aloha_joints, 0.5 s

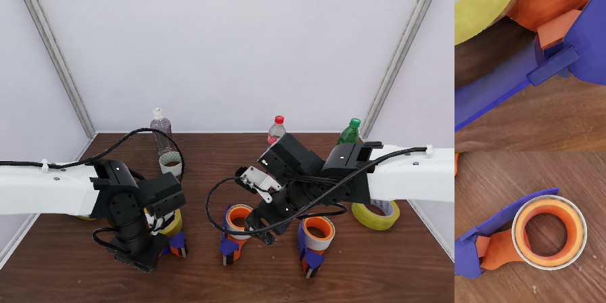R joints 55 94 70 -35 1 3, 235 -69 126, 30 39 -87, 79 -61 0, 92. L joints -54 94 61 -58 1 -34, 157 180 63, -2 1 -100, -34 -94 0, 34. Camera -80 6 575, 77 0 -63, 0 -100 0
[-0.947, 1.645, 1.063, -1.009, 0.016, -0.597, 0.36, 0.961, 1.647, 1.214, -0.619, 0.018, 0.045, 0.99]

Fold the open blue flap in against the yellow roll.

[-0.804, 1.714, 1.099, -0.979, 0.005, -0.469, 0.37, 0.961, 1.647, 1.214, -0.619, 0.018, 0.045, 1.00]
